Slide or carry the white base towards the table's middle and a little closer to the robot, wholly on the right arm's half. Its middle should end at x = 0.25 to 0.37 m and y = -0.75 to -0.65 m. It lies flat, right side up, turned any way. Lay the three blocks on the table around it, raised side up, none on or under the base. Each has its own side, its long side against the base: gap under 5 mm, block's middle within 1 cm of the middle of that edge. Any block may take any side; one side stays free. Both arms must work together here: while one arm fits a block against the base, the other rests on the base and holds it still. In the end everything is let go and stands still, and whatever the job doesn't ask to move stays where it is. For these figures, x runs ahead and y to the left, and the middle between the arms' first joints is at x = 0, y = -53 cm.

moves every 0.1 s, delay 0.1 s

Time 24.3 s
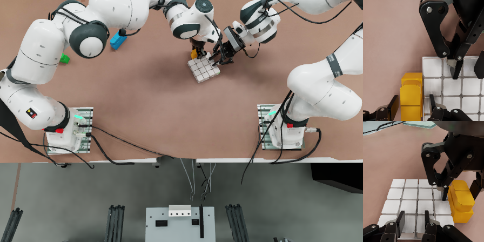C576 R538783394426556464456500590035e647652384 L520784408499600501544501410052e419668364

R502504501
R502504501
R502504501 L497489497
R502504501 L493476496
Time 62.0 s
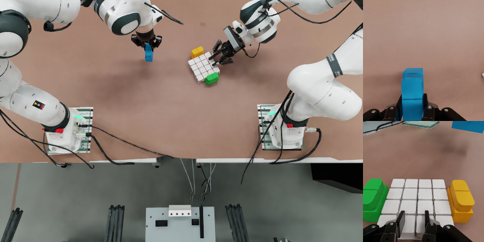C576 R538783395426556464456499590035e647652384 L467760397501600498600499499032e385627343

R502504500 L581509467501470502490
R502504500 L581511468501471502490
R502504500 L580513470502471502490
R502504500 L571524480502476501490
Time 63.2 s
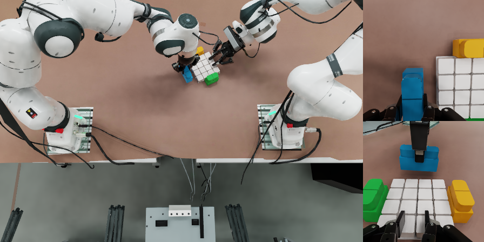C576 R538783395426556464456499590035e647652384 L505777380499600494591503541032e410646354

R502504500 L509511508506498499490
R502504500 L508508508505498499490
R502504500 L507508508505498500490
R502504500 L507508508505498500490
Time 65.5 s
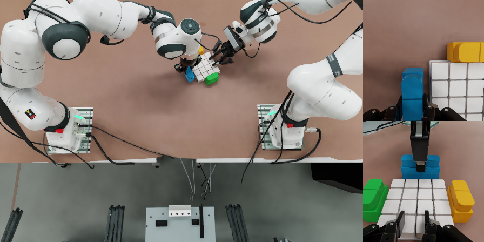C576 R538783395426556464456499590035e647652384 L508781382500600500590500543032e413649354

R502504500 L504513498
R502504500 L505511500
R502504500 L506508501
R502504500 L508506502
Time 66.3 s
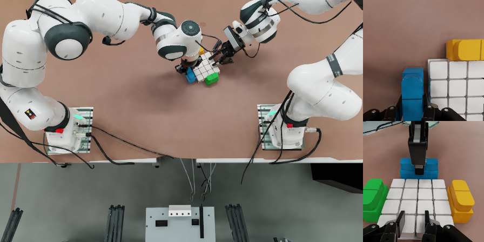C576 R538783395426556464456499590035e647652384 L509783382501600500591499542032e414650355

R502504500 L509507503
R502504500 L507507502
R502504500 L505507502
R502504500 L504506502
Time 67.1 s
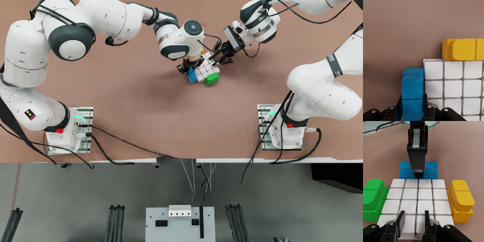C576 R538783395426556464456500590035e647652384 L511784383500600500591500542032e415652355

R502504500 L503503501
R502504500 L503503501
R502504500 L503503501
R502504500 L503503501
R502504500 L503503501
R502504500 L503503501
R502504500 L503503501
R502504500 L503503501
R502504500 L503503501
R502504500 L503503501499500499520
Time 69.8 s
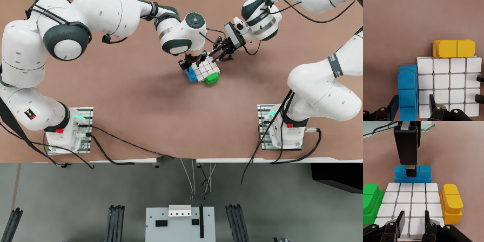C576 R537776400423554467459498591035e650648380 L513771383502600499591498542052e411646352

R535458496499497495500 L456453480
R532468491499496494500 L456464481
R522481486499496494500 L467479486
R514490483499496495500 L478490491
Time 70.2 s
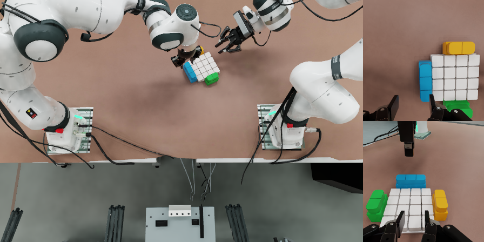C576 R545765403423555467459498591035e651640371 L503758379502600500591498542052e403636346

R508495483499496496500 L488497494
R505496484499496497500 L494500496
R505496486499497498500 L497500497
R505495488499497498500 L498499497
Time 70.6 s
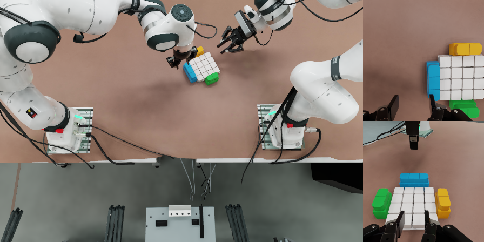C576 R546765401424556466458499591035e649637368 L501758378501600500591499542052e400634345

R505496490499498498500 L498498498
R506497495500499497500 L498498498
R505498499 L499498499
R503499501
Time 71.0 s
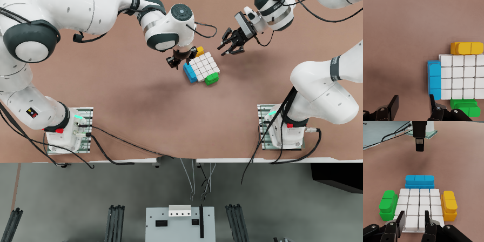C576 R547764399426556464456500590035e648635367 L500757377501600499591500542052e400634345

R500499502
R498499502
R497499502
R497499502
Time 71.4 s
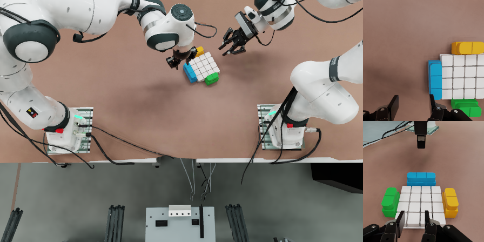C576 R548764399427558464456501590035e645633365 L500757377500600499591500542052e400634345

R497499502
R497500502
R498500501
R498500501
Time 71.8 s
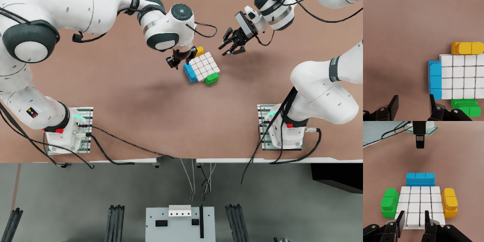C576 R548764399427558464457501590035e645633365 L500757377500600499591500542052e400634345

R498500501
R498500501
R498500501
R498500501
R498500501
R498500502
R499500502
R500500503
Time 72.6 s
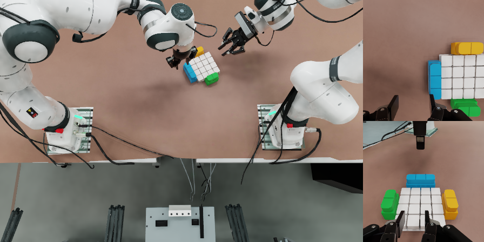C576 R547764398426557464456501590035e646634365 L500757377500600499591500542052e400634345

R500501503
R501501503
R500501503
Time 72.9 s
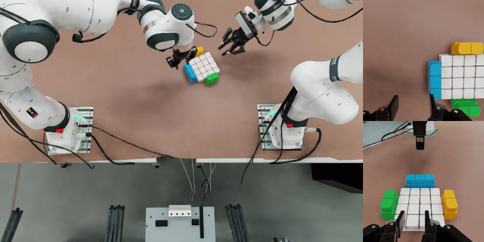C576 R547764399426557464457500590035e646634365 L500757377500600499591500542052e400634345

done
